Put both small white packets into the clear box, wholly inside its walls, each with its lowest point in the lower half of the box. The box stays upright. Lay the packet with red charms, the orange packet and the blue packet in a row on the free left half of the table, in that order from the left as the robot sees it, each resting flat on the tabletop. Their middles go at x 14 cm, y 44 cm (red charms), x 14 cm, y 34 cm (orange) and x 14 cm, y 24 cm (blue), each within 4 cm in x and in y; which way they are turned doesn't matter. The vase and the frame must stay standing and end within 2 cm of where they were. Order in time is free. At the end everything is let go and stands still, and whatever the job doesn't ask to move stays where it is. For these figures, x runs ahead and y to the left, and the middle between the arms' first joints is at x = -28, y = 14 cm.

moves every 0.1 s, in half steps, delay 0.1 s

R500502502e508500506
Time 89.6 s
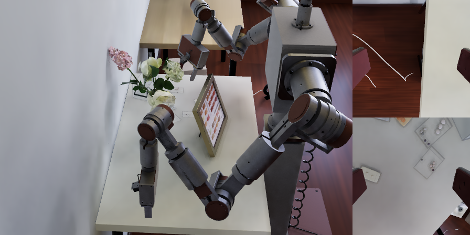C536 R510790727476597499443486581085e572777759 L478785518499600502506499600084e530769505

R503506510494502504500e529502518
R509514520490502509500e558502537
R515518527489502511500e583496554
R520514529485504511500e600486565
R526506531483504513500e612474572
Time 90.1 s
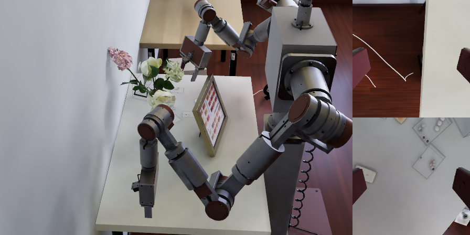C536 R512793731470595492444489582085e585776768 L478785518499600502506499600084e530769505

R530494528481502515500e622458578
R531482522479504515500e620442578
R531468514479504515500e612428572
R528456506481502513500e596418567
R524450499481502511500e579412560
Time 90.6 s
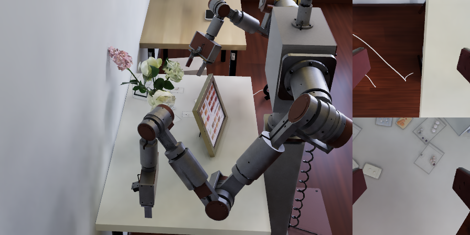C536 R519788736456586475447498585085e614762787 L478785518499600502506499600084e530769505

R518450491482500509500e563416549
R515456487484500507500e544426540
R509464489488500505500e531442526
R508480494494500502500e515466515
R502492498e504488506
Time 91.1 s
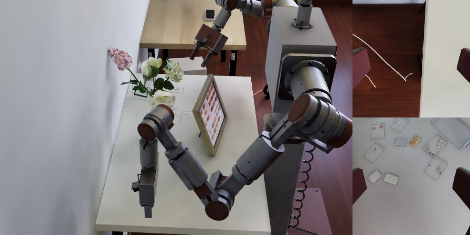C536 R523777733451579463447507585085e628744798 L478785518499600502506499600084e530769505

hold
hold
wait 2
R502498504e502490504
R511502515504498498500e513458517
R520506529510494495500e520418531
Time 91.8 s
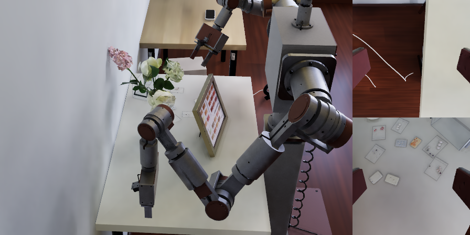C536 R524777734450579463447507585085e629738800 L478785518499600502506499600084e530769505

R524506539514490495500e518382539
R524506537516486493500e504356540
R521506525516482493500e478342537
R515508509516478493500e453340527
R507512490512476491500e423354518
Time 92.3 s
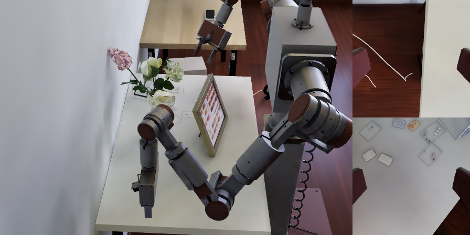C536 R528777741458585467437498577085e629706808 L478785518499600502506499600084e530769505

R511522473507476490500e408376509
R501514476508478494500e412404499
R498516470504482494500e424438494
R501512478502490496500e450466495
R503506490e482486497
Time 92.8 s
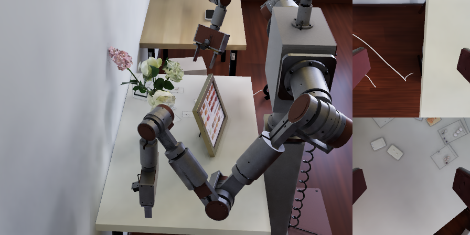C536 R529781735470589466423499564085e609680810 L478785518499600502506499600084e530769505

hold
hold
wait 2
R498504504504494500500e490494499
R493518512514482497500e452476493
R487534513526468495500e399456479
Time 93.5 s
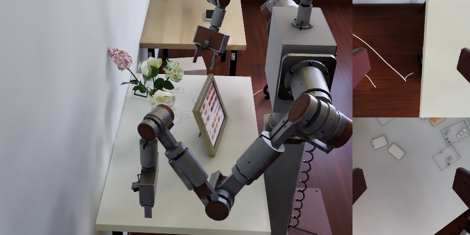C536 R529783735472590467420497560085e602677808 L478785518499600502506499600084e530769505

R482550501534452490500e352454464
R481566477533440488500e321474445
R483578447527434489500e312502428
R492584418519432487500e319532416
R505584402511440487500e343552412
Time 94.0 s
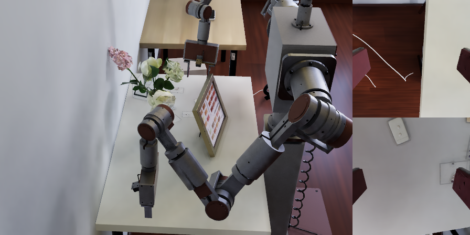C536 R524798729493598483401494512085e564672796 L478785518499600502506499600084e530769505

R513570407503454490500e384556424
R513542437502470494500e433540451
R507516476500490498500e475516481
R504504496
hold
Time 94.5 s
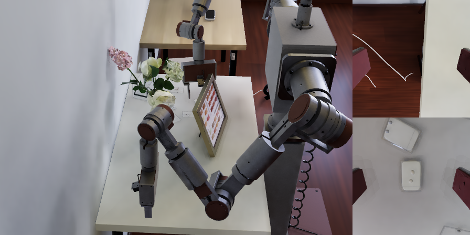C536 R525810713503599486402500482085e541681782 L478785519499600502506499600084e530769505

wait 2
R498512500500498500495
R498522502500498500495
R500522502500500500491
R500520500500500500491
R500518500500498500491
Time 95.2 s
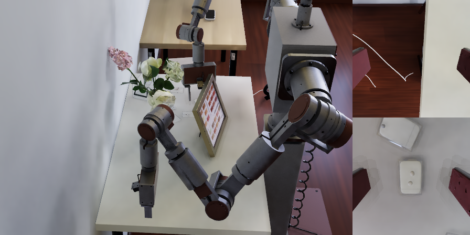C536 R525814713503599486402500481076e540683782 L478785519499600502506499600084e530769505

R500512500500500500491
R500508500500500500491
R500508500500500500491
R500506500500500500491
R500504500500500500491
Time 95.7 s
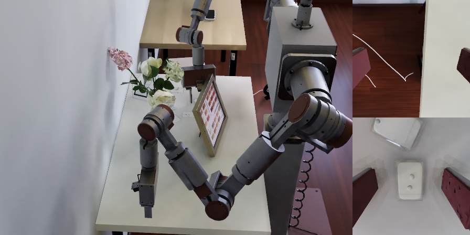C536 R525817713503599486402500481060e539685781 L478785519499600502506499600084e530769505

R500504500500500500491
R500504500500500500491
R500502500500500500491
R500502500500500500491
R500502500500500500491
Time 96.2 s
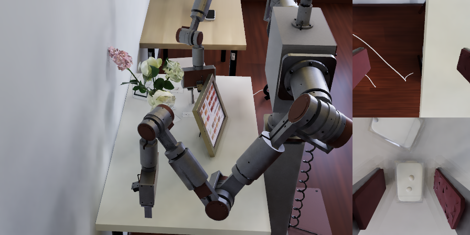C536 R525818713503599486402500481045e538686781 L478785519499600502506499600084e530769505

R500500502500500500491
R500500502500500500491
R500500500500500500491
R500500500500500500491
R500500500500500500491
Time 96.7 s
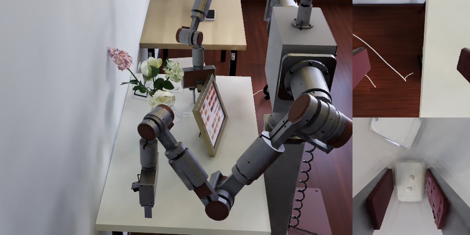C536 R525818713503599486402500481029e538686781 L478785519499600502506499600084e530769505

R500500500500500500491
R500500500500500500495
R500500500500500500495
R500500500500500500495
R500500500500500500506
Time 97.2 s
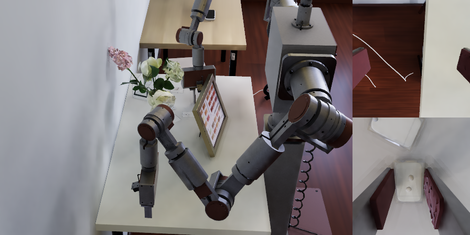C536 R525818713503599486402500481027e539686781 L478785519499600502506499600084e530769505

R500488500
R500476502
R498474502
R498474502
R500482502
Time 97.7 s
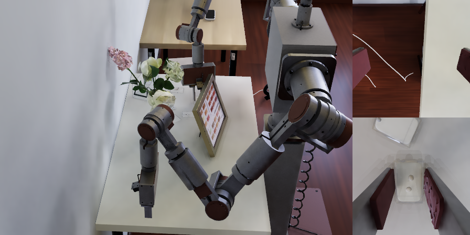C536 R524814714502599486402500481027e540683782 L478785519499600502506499600084e530769505

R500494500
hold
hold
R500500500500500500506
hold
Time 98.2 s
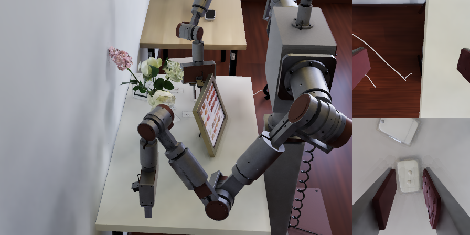C536 R524813714502599486402500481024e541682782 L478785519499600502506499600084e530769505

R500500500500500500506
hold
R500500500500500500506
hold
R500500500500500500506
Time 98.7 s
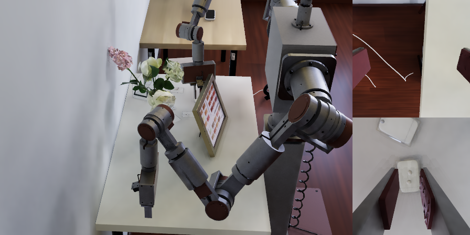C536 R524813714502599486402500481019e541682782 L478785519499600502506499600084e530769505

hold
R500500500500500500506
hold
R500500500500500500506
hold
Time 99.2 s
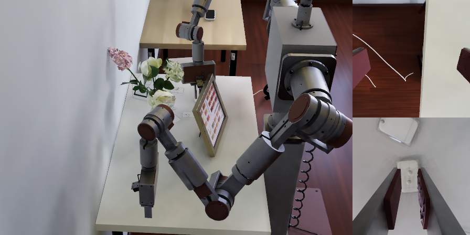C536 R524813714502599486402500481014e541682782 L478785519499600502506499600084e530769505

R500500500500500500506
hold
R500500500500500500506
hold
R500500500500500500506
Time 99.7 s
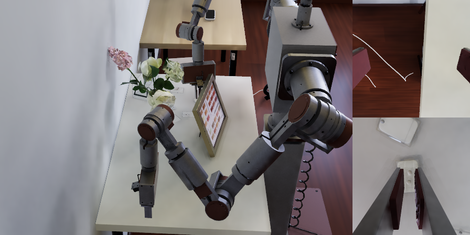C536 R524813714502599486402500481010e541682782 L478785519499600502506499600084e530769505

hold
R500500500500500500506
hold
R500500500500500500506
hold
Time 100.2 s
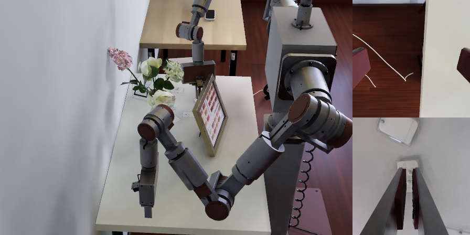C536 R524813714502599486402500481005e541682782 L478785519499600502506499600084e530769505

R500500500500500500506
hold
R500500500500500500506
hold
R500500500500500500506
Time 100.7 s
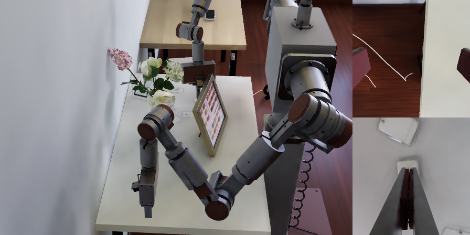C536 R524813714502599486402500481000e541682782 L478785519499600502506499600084e530769505

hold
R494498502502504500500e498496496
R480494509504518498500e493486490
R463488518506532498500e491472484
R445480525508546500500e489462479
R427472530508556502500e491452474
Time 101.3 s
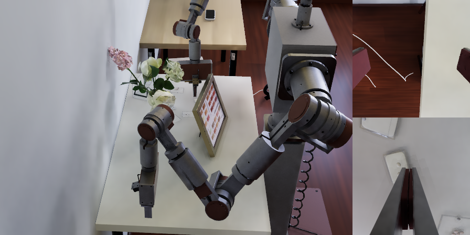C536 R519810717502599489400501500000e539678780 L478785519499600502506499600084e530769505

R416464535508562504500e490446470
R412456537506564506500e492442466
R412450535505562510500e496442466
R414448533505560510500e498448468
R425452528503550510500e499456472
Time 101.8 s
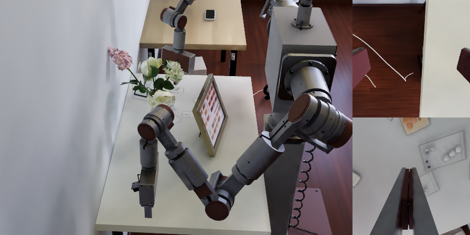C536 R494798727491600498421494561000e537663771 L478785519499600502506499600084e530769505

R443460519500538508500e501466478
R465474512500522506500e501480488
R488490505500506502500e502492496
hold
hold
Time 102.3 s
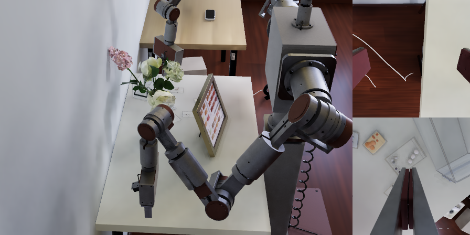C536 R485792730487599500434491575000e537658768 L478785519499600502506499600084e530769505

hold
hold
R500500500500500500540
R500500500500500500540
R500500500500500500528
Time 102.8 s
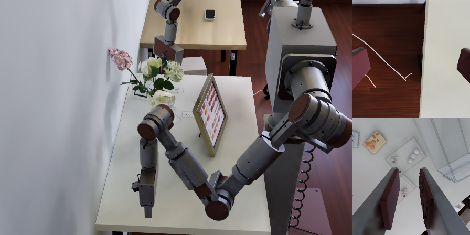C536 R486792730487599500434491575029e537658768 L478785519499600502506499600084e530769505

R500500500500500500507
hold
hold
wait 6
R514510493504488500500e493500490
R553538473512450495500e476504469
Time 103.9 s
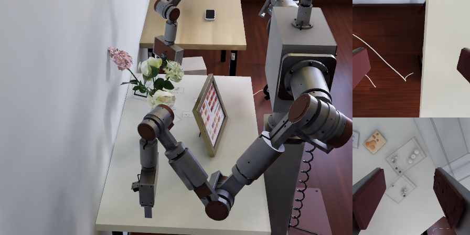C536 R486793730487599501433491574046e536658766 L478785519499600502506499600084e530769505

R600566455517410489500e459510448
R633576447517388485500e450514433
R647566448513384483500e452516426
R634548459507400482500e461516436
R585528477501436488500e476512459
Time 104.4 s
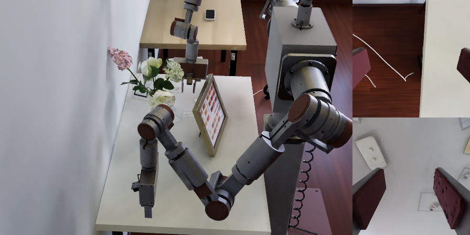C536 R516808718496600505400496492046e527660753 L478785519499600502506499600084e530769505

R534510492500478496500e491504482
R506502498
hold
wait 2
R500512500500498500495
R498522500500498500495
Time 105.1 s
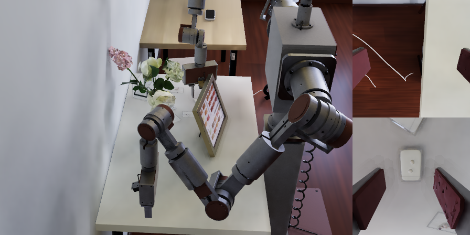C536 R524811716498600505404500473045e524662748 L478785519499600502506499600084e530769505

R500522502
R500520502
R500518500
R500512500
R500508500
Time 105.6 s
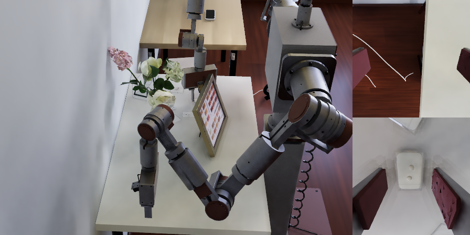C536 R524816716498600505404500472043e522666747 L478785519499600502506499600084e530769505

R500508500
R500506500500500500495
R500504500500500500495
R500504500500500500495
hold
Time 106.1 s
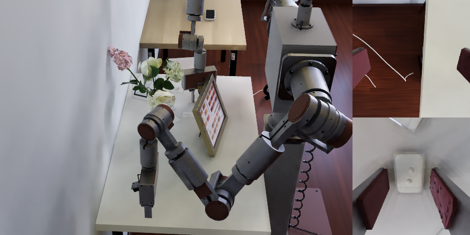C536 R524818716498600505404500472038e521668747 L478785519499600502506499600084e530769505

R500502500500500500494
R500502500500500500495
R502502500500500500491
R500502500500500500491
R500502500500500500491
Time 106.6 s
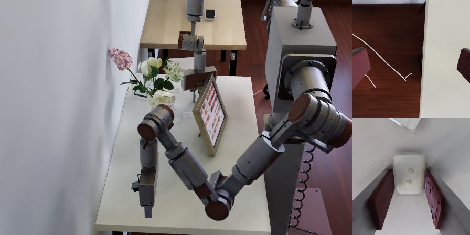C536 R524818716498600505404500472028e521668747 L478785519499600502506499600084e530769505

R500500500500500500491
R500500500500500500495
R500500500500500500495
R500500500500500500495
R500500500500500500506
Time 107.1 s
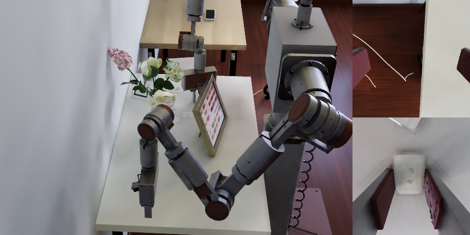C536 R524818716498600505404500472027e521668747 L478785519499600502506499600084e530769505

R500488500
R500476498
R500472498
R500472500
R498482500
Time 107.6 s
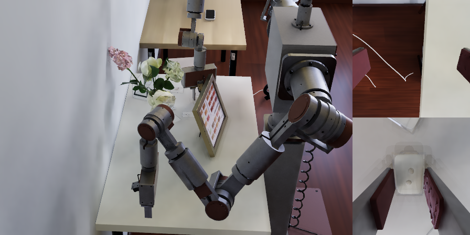C536 R524814716498600505404500472027e523665747 L478785519499600502506499600084e530769505

R498494500
hold
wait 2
R496500502500506500500e500498500
R486496509502518502500e502496500
R471492518504534504500e504492500
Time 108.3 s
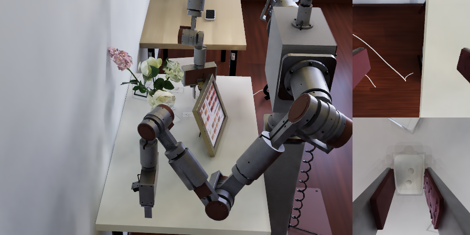C536 R523812717498600505403500476027e524662748 L478785519499600502506499600084e530769505

R457490522504550504500e506488500
R445486529502562508500e506484502
R434480534503574510500e510480501
R426474534501582512500e510478499
R420468534499586514500e510476499
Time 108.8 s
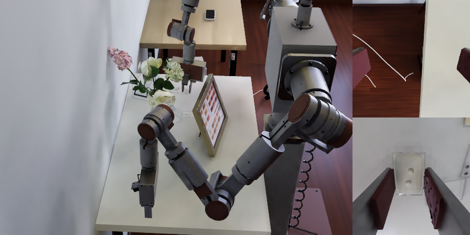C536 R507808725496599510409492541027e526658748 L478785519499600502506499600084e530769505

R414462535497590514500e512476501
R410456533495592516500e512478501
R412452531491588519500e512478501
R409450529489586519500e512478499
R413448525489580517500e510480499
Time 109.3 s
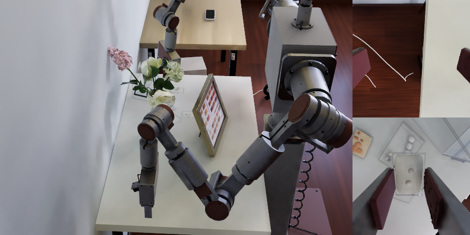C536 R485797733490599510467487594027e529652748 L478785519499600502506499600084e530769505

R421448522487570517500e512482499
R431450518487560517500e512482501
R445456515489550513500e508486500
R458468510490536509500e506490500
R474482505494520506500e504496500
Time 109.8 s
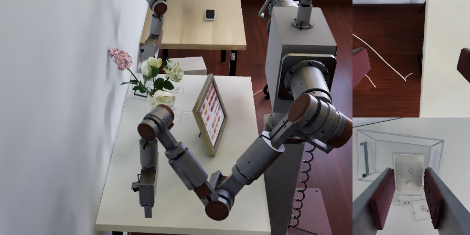C536 R466785738481598507527498596027e531648748 L478785519499600502506499600084e530769505

R492494502498506502500e502498500
hold
hold
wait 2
R502524498e490518503
R506572492498502496500e472554509
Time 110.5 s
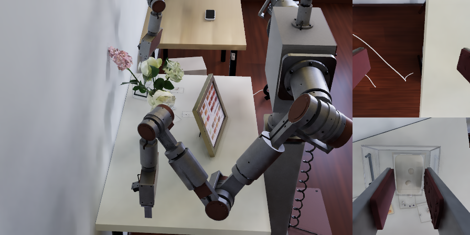C536 R464784738480598507533500594027e531648748 L478785519499600502506499600084e530769505

R510582491496502494500e470562510
R508544496e486530505
R502510500
hold
hold
